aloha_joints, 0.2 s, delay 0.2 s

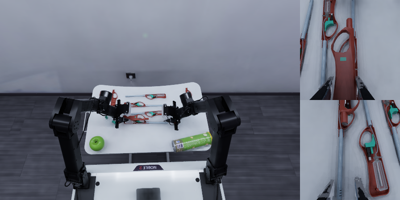R joints 14 113 52 -10 -42 -69, 318 -111 45, 5 71 -71, 100 -4 2, 28. L joints -14 118 60 -18 43 73, 333 101 55, -1 -71 -70, -100 3 -2, 29. Camera -96 -13 996, 50 -1 -87, -4 -100 -1
[-0.239, 2.053, 1.049, -0.309, 0.747, 1.280, 0.33, 0.243, 1.976, 0.909, -0.177, -0.732, -1.199, 0.32]

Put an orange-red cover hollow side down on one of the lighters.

[-0.241, 2.052, 1.045, -0.329, 0.751, 1.282, 0.18, 0.244, 1.982, 0.912, -0.206, -0.742, -1.207, 0.31]
